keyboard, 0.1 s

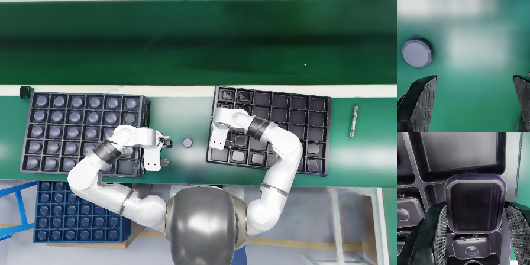R 51 782 127, 1 100 0, -97 1 23, 39. L -163 726 52, 6 100 -4, -100 6 3, 55. Camera 838, -4 99 13, 100 4 0

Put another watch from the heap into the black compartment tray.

R> d25 w1 q1 x11 L> d19 f10 w3 e5
